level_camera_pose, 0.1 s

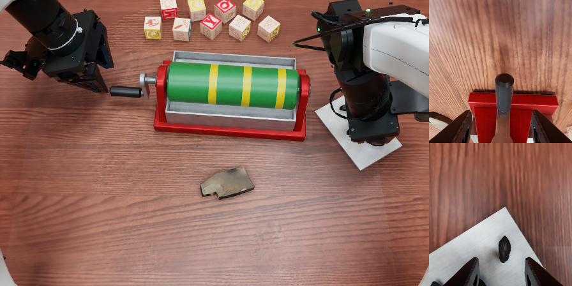R 260 662 330, 42 91 -3, -2 -2 -100, 34. L -178 625 410, 37 93 -5, 8 2 100, 45. Camera 715, 0 91 42, 100 0 0
R565666332542591497498498400034 L456656352537593495508502600045

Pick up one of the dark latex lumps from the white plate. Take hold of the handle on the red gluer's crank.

R565666332542591497497498400033 L456657353537593495508502600044
